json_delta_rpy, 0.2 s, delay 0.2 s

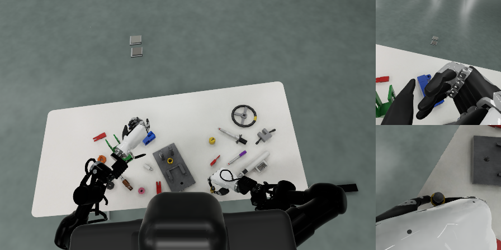R 229 -135 60, -29 51 -81, 87 50 -1, 19, tips -36 125 220, -31 161 204, -40 120 159, -60 125 150, -80 130 142. L 493 176 248, 82 10 -56, 22 -96 16, 84, tips 35 91 227, 24 192 202, 41 123 159, 61 128 151, 82 135 145. Camera 22 -29 1224, 41 -1 -91, -6 -100 -2

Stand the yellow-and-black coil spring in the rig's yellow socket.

{"right": {"position": {"x": 16.1, "y": 19.5, "z": 32.0}, "grip": 0.00}, "left": {"grip": 0.94}}
